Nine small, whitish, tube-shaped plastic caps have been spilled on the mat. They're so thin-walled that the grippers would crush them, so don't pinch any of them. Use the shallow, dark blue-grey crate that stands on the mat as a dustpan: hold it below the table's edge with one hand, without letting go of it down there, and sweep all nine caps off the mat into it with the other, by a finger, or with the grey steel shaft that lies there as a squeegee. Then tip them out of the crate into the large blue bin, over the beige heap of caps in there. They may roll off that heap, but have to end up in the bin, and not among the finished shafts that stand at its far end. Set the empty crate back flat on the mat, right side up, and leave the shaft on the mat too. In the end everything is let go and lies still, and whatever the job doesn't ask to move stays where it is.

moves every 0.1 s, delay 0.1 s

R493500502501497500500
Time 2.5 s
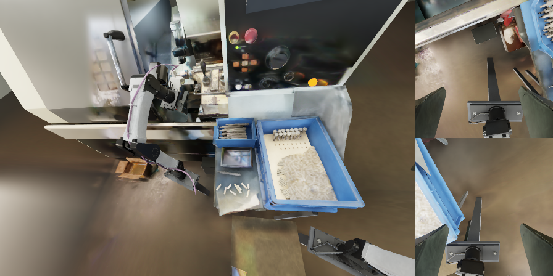C557 R635617278521587544590500457087 L433618374518591537590499457087

R487501503501495500500
R473501507503489500500
R462498509506485500500
R464495507506486500500
R463494507507485500500
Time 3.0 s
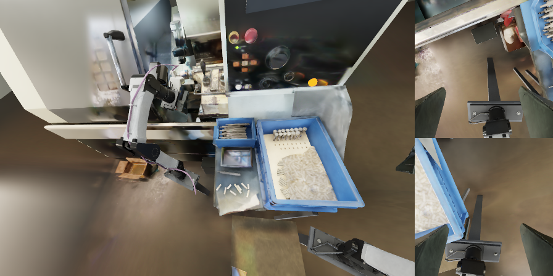C557 R627620280515588546594501467087 L433618374518591537590499457087

R461497510507483500500
R460498510506483501500
R458498509506483501500
R457498509506482501500
R459498508506484502500
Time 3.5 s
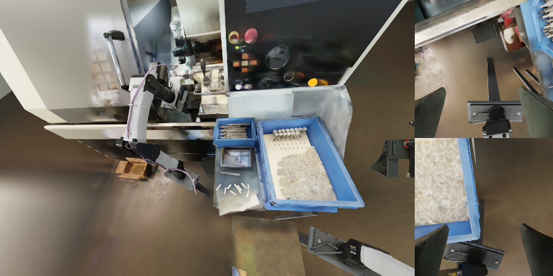C557 R612620284504585553599502489087 L433618374518591537590499457087

R458498508506484502500
R457498508506483502500
R459498507506484503500
R459499507505485503500
R457501507505484503500
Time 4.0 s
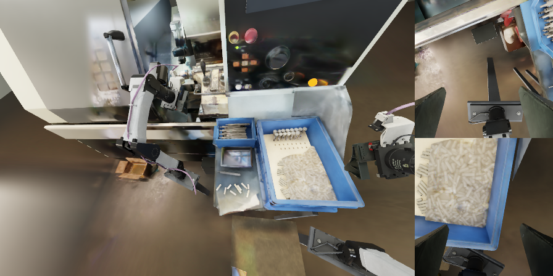C557 R595621288490582557599502514087 L433618374518591537590499457087

R458501506505485503500
R458502505504485503500
R457502505504484503500
R459502505504484503500
R459505506503484503500
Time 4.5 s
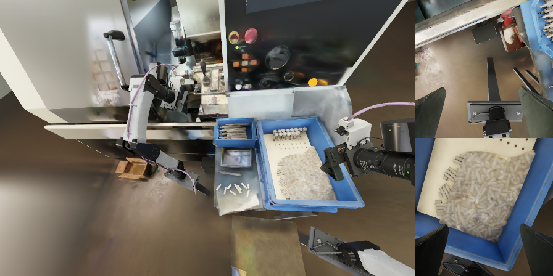C557 R578623291476579557593502536087 L433618374518591537590499457087

R457508507502483503500
R458510507501483502500
R458512507500482501500
R457512507501482501500
R457512507501482501500
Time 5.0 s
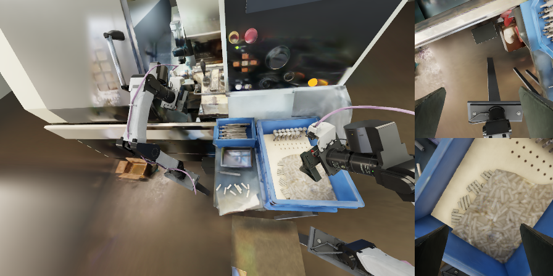C557 R561627295463576553583502555087 L433618374518591537590499457087

R457514505501481501500
R457514506501481501500
R458515505501481501500
R457515505500481501500
R456515505500480501500
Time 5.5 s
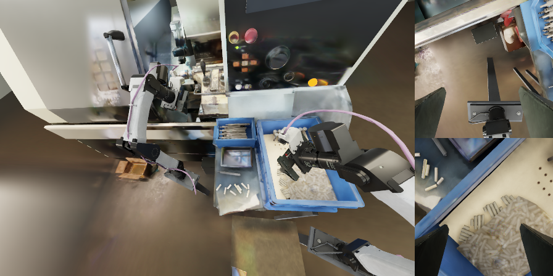C557 R545633298452575544569502573087 L433618374518591537590499457087

R455514506501480502500
R454509508502480503500
R454505508503480504500
R453504508504480504500
R466499505503485504500
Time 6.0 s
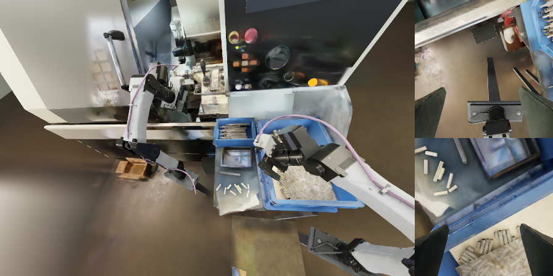C557 R529643300444577530550503586087 L433618374518591537590499457087

R466500505503485503500
R462501508503484504500
R454506508503481504500
R464505505502485503500
R468503504502486503500
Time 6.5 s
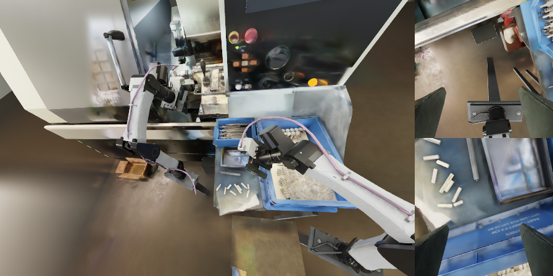C557 R516648302439577519534503594087 L433618374518591537590499457087

R469498505503487504500
R469499505502487504500
R473502502501488503500
R477502501501490503500
R480499501501491503500
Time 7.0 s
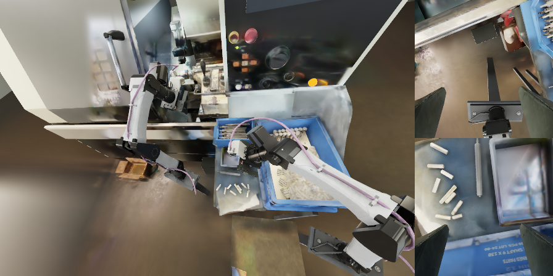C557 R507652304437577512522503598087 L433618374518591537590499457087

R482496500501492503500
R483496501501493503500
R484497500500493503500
R484498500500494503500
R484498500500494503500
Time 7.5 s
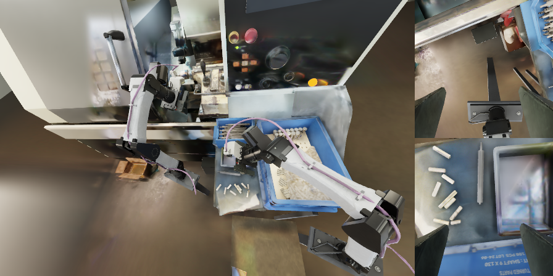C557 R503654305436576508516503599087 L433618374518591537590499457087

R486497499501494503500
R488495498501495503500
R490494498500496503500
R491494499500497503500
R491494499500497503500
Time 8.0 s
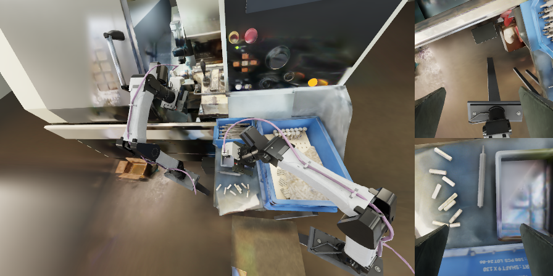C557 R501655305436576506513503599087 L433618374518591537590499457087

R492495499500497503500
R493496498500498502500
R496498499
R498499499
hold
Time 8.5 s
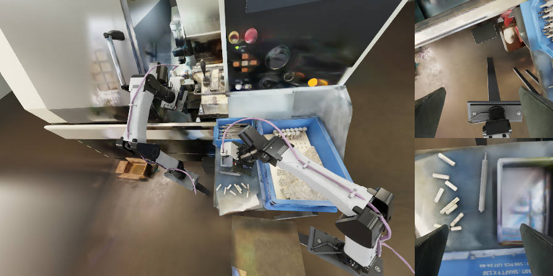C557 R499653304434575505510503599087 L433618374518591537590499457087

hold
hold
R498505503501500499492
R497510506502500498492
R494520512503500496478
R491526517505501494482
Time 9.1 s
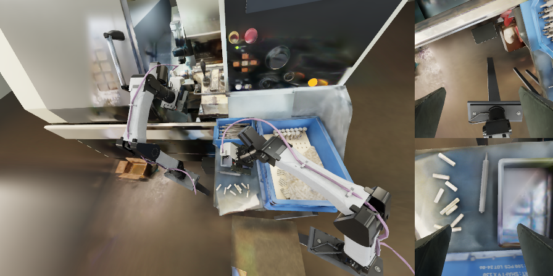C557 R498655305434575504510503599076 L433618374518591537590499457087

R490531520506502493472
R491533521507502492481
R494535519506502493479
R497537518506502495489
R499534514505502496494
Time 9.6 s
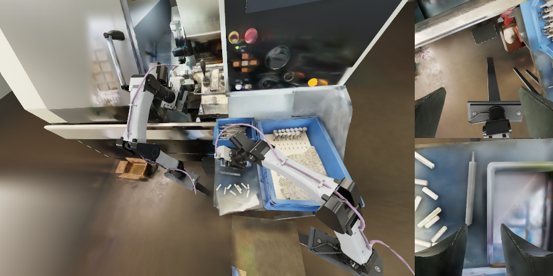C557 R493670311439579508510497599034 L433618374518591537590499457087

R504534507503502495500
R507536501500502495500
R508534499499502495500
R508530498499501496500
R507525499500501496500
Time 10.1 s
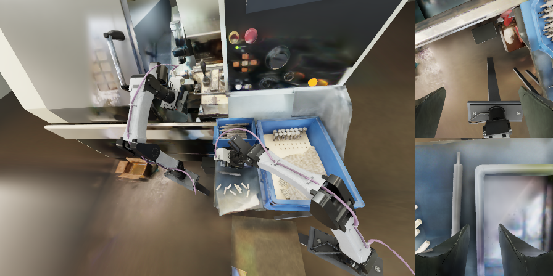C557 R492678313440579511510494599034 L433618374518591537590499457087

R507521499500501497500
R507520499500501497500
R507520498499501496500
R507521498499501496500
R507521499499502497500
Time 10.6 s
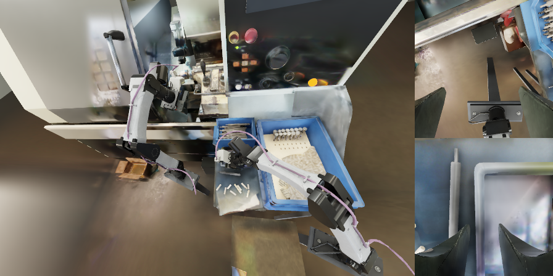C557 R492682313440580511510494599034 L433618374518591537590499457087

R507517499500502497500
R507515498499502497500
R507512498499502497500
R507512498499502497500
R507512498499502497500
R507512498499502497500
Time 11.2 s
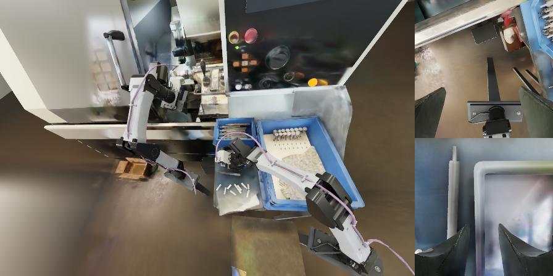C557 R492685313441580511510494599034 L433618374518591537590499457087

R506509499500501497500
R504505500
R502502501
hold
hold
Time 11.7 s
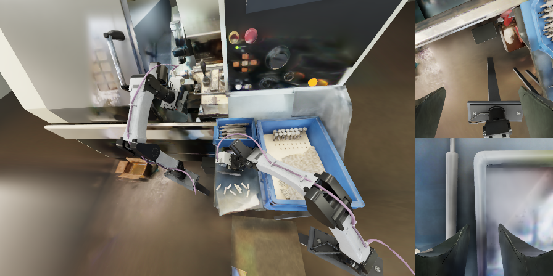C557 R494687313443581511511494599034 L433618374518591537590499457087

hold
R500500500500500500466
R500500500500500500466
R500500500500500500486
R500500500500500500494
